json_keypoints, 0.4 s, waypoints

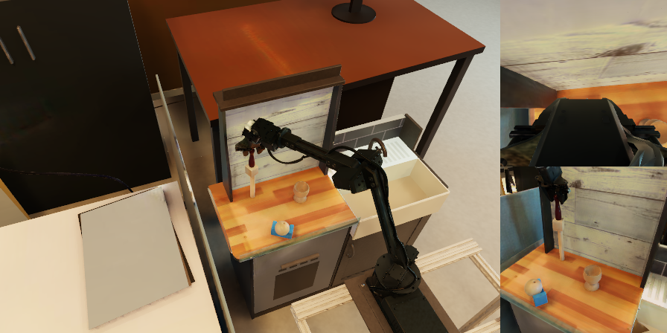R 428 214 210, 45 -1 -89, -4 -100 -1, 30. Camera -270 427 931, 65 -19 -73, -29 -96 -1
{"arm": {"points": [373.4, 215.2, 316.7, 428.7, 239.0, 209.9, 426.7, 188.7, 209.5]}}

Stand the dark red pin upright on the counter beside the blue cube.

{"arm": {"points": [373.3, 215.8, 313.9, 427.1, 228.6, 206.5, 426.0, 199.6, 206.4]}}
